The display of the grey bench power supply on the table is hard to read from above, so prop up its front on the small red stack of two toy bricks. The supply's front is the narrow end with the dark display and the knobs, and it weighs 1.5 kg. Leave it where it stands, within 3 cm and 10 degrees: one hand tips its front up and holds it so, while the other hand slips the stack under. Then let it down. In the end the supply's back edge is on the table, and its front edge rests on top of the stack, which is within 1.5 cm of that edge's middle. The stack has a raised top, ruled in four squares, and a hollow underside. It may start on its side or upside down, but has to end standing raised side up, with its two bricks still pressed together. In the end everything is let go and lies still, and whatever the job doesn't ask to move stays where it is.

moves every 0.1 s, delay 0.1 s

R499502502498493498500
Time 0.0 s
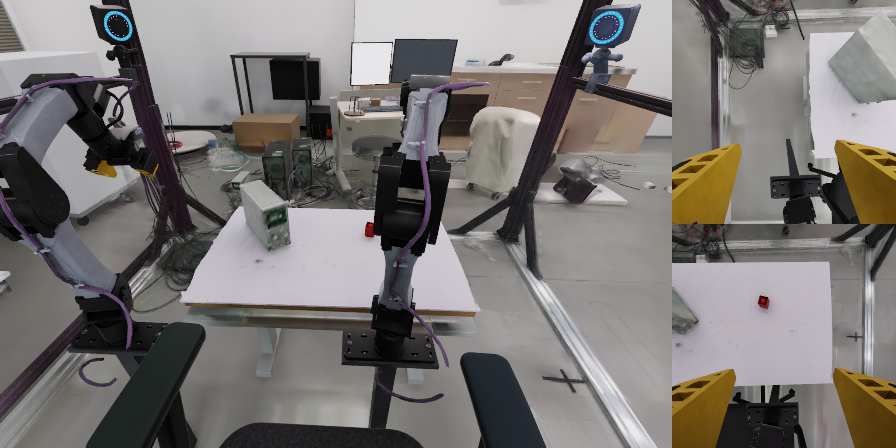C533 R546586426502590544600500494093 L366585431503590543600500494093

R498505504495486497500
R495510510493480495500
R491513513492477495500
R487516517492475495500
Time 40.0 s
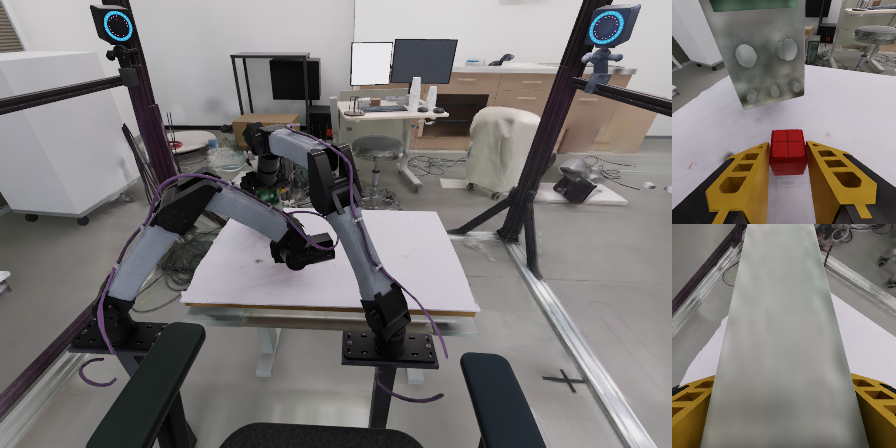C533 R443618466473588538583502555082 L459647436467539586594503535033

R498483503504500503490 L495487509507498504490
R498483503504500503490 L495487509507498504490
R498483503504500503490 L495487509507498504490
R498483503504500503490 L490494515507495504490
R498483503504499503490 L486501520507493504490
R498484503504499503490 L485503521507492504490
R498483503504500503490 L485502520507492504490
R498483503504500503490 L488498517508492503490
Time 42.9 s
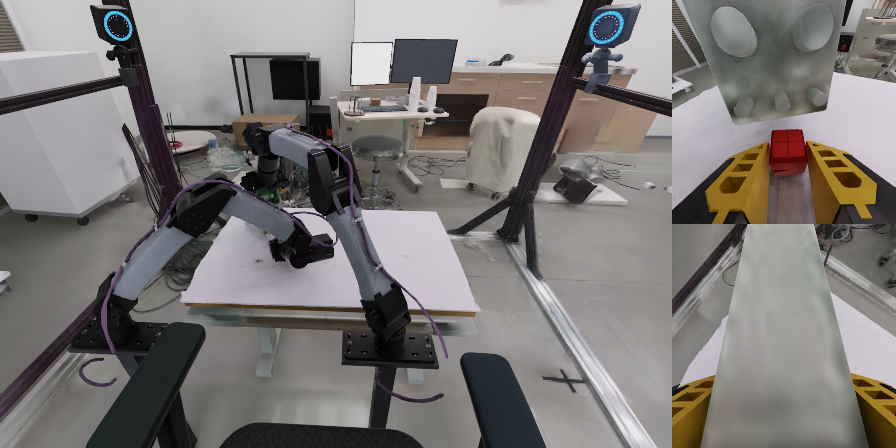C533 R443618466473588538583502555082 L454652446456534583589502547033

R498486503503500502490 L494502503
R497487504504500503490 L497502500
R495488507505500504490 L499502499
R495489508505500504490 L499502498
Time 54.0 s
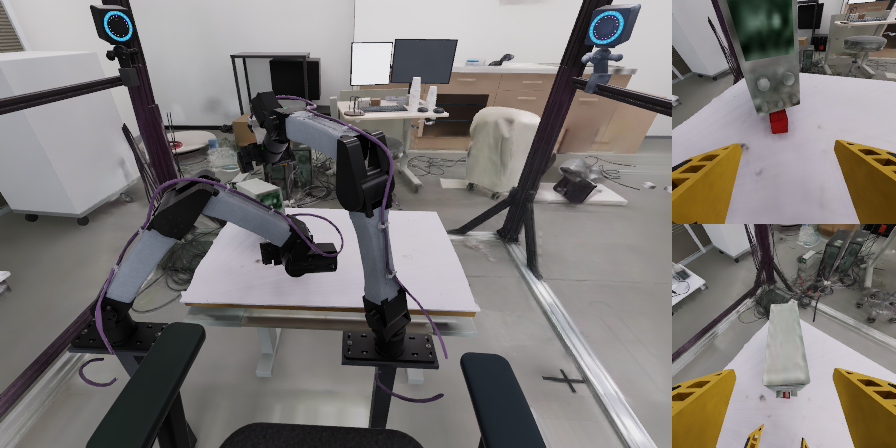C533 R446590462457568560583503555093 L462641429469533589595505531093

R509515490493500494500
R509516490493500494500
R509516490493500494500
R508516490493500494500
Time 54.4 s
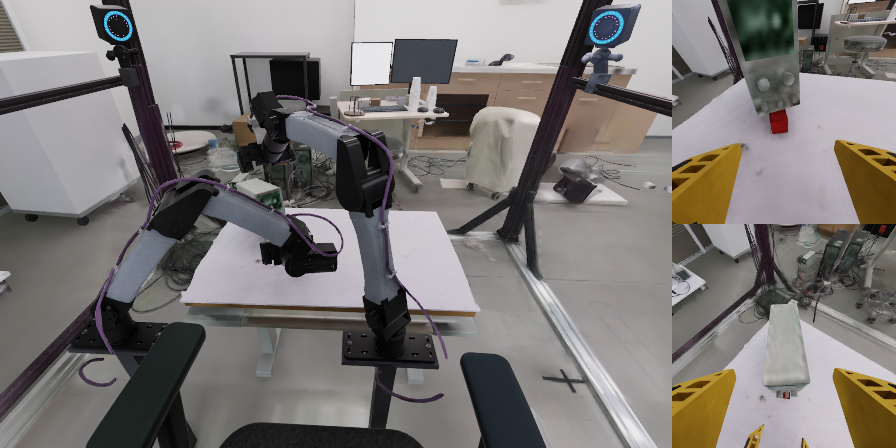C533 R446590462457568560583503555093 L462641429469533589595505531093

R509516490493500494500
R509516490493500494500
R509516490493500494500
R509516490493500494500
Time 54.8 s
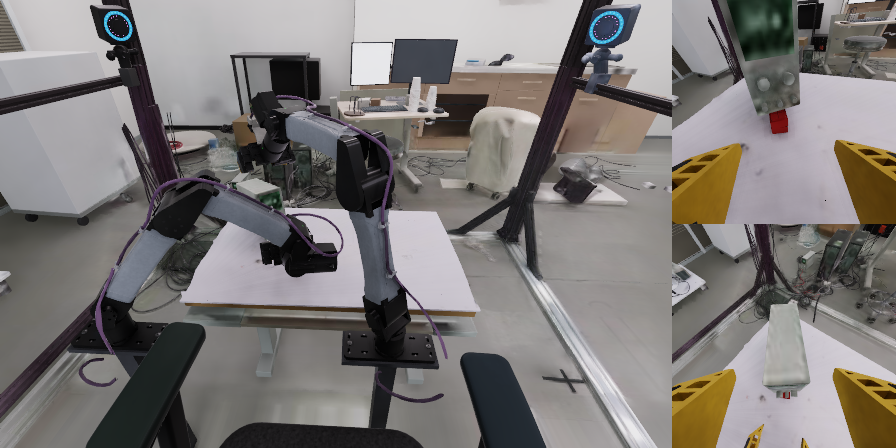C533 R446590462457568560583503555093 L462641429469533589595505531093

R509515490493500494500
R508515490493500494500
R508515490493500494500
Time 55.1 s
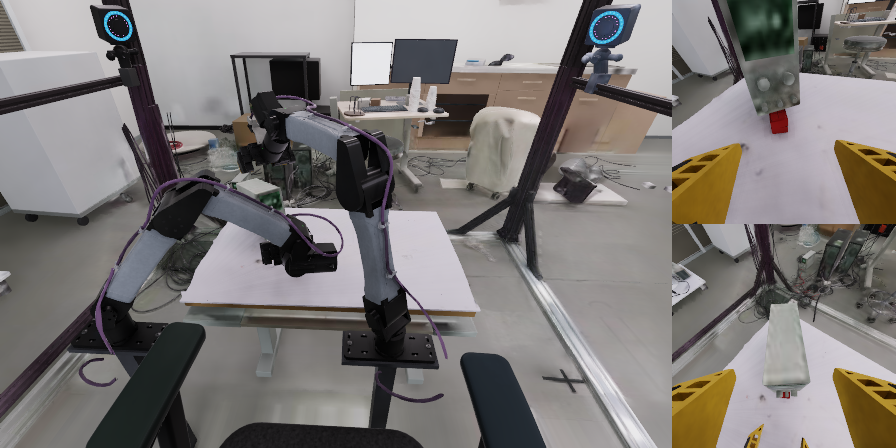C533 R446590462457568560583503555093 L462641429469533589595505531093

done
